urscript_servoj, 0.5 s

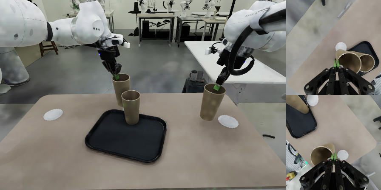R joints 14 -9 -14 -121 10 117 -53, 526 -373 204, 8 20 -98, 77 -63 -7, 5. L joints -33 21 12 -85 -13 114 28, 641 101 199, 10 -20 -97, -70 -71 8, 5. Camera -85 -31 577, 83 -1 -56, -1 -100 0
servoj([0.2487, -0.1627, -0.2465, -2.1150, 0.1709, 2.0344, -0.9190]) # right
rq_move(241) # right
servoj([-0.5770, 0.3614, 0.2135, -1.4783, -0.2331, 1.9965, 0.4860]) # left
rq_move(241) # left

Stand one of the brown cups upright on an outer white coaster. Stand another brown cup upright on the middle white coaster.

servoj([0.1936, -0.0953, -0.3351, -2.0413, 0.2002, 1.9928, -1.1103]) # right
rq_move(255) # right
servoj([-0.6115, 0.4332, 0.2098, -1.4196, -0.2244, 2.0260, 0.3539]) # left
rq_move(254) # left
